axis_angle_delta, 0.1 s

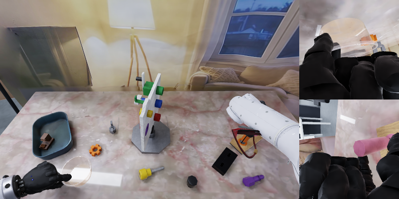R 544 -523 109, -36 -35 -87, -70 72 0, 40, tips -21 -125 182, -18 -178 186, -18 -134 104, -4 -136 98, 14 -135 95. L 303 311 45, -21 -63 -75, 81 -54 23, 1, tips 22 148 186, 17 160 175, 1 131 108, 14 131 99, 30 132 94. Camera 91 -13 720, 71 0 -71, 1 -100 0

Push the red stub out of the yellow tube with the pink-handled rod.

right position: -0.2 -0.1 -0.4; rotation: 0.59 -0.35 -0.73 0.2; gripper: 4.2; index: 0.0 0.0 0.0
left position: 0.0 0.0 0.0; gripper: 0.0
